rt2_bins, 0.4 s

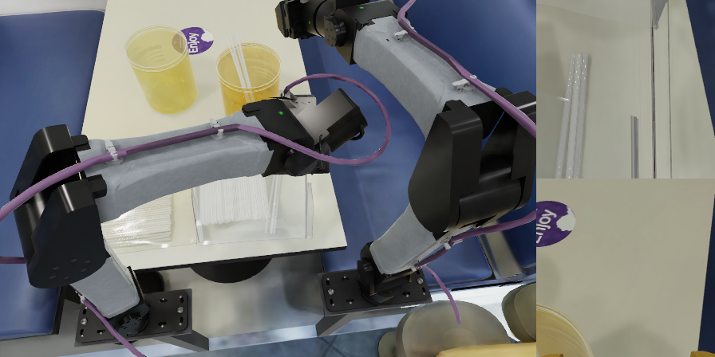R 468 -130 287, 86 24 -46, 27 -96 0, 39. L 229 -106 162, 56 -16 -81, -16 -98 9, 2. Camera -122 -9 696, 49 -6 -87, -12 -99 0

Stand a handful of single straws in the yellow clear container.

0 124 118 129 127 130 122 144 135 96 114 131 128 127 255
